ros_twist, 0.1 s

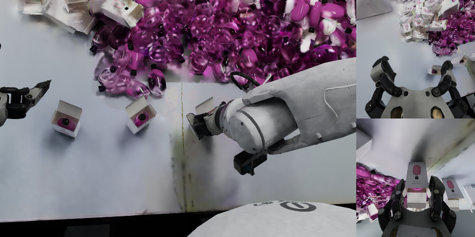R 308 -41 56, 20 10 -98, -50 87 -1, 63. L 358 338 209, 78 -25 -58, -29 -96 2, 120. Camera 151 204 854, 19 -22 -96, -4 -98 21

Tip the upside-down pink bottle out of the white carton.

right_twist: {linear: {x: -0.008, y: -0.014, z: -0.010}, angular: {x: 0.31, y: -0.54, z: 0.01}}
right_gripper: {position: 0.064}
left_twist: {linear: {x: 0.000, y: 0.000, z: 0.000}, angular: {x: 0.00, y: 0.00, z: 0.00}}
left_gripper: {position: 0.120}
